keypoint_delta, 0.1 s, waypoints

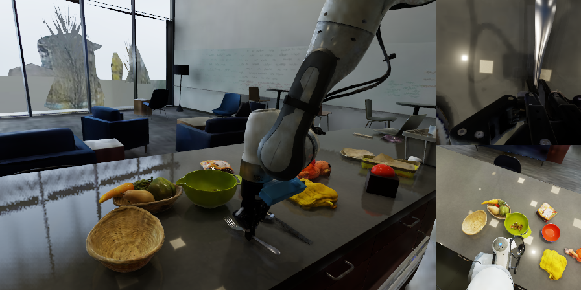R 112 424 611, -1 100 -1, -77 -1 -64, 8. Camera 446, 1 27 96, 100 -5 0

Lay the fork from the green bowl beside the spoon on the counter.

R490506502524499519480500484
